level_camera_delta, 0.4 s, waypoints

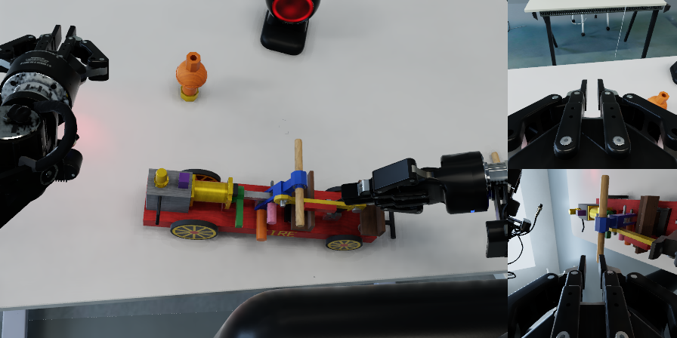R 243 681 294, -89 46 2, 46 89 1, 18. L -139 641 471, 1 47 88, 100 0 -1, 15. Camera 883, 15 89 42, 99 -16 0

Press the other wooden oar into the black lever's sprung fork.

R606442539536510470501 L500500500500500500501
